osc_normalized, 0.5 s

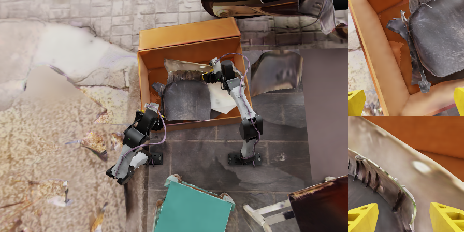R 505 -83 180, 47 61 -64, 52 -78 -36, 52. L 223 219 348, 60 -5 -80, -26 -96 -13, 89. Camera 13 11 1443, 18 8 -98, 1 -100 -8

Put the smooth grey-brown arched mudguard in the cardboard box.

[-0.157, -0.208, 0.378, -0.005, 0.010, 0.003, -0.10, 0.000, 0.000, 0.000, 0.000, 0.000, 0.000, -0.91]
